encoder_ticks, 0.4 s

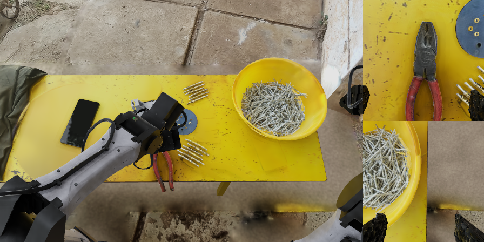R joints -32 113 108 -71 -23 -32, 400 -400 171, 40 22 -89, 8 -98 -21, 62. L joints -31 88 59 -45 -12 -46, 293 95 80, 33 3 -94, 27 -96 6, 90. Camera 1 1 854, 42 3 -91, 8 -100 0
1682,3333,3277,1242,1781,1687,62,1698,3052,2722,1536,1916,1528,90

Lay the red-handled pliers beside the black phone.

1682,3333,3277,1242,1781,1687,62,1659,3081,2750,1491,1871,1476,90
